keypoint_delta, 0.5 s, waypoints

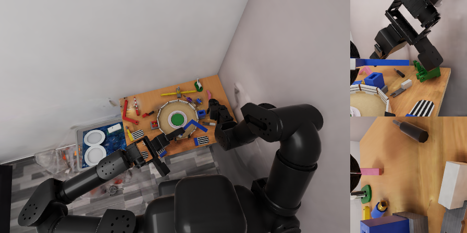R 194 843 365, -7 63 77, -100 2 -10, 0. L 20 744 174, 77 38 51, -38 92 -12, 12. Camera 908, -1 95 31, 100 1 0

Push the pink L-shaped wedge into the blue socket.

R501505495531501502471502496 L500500500504489501495511498
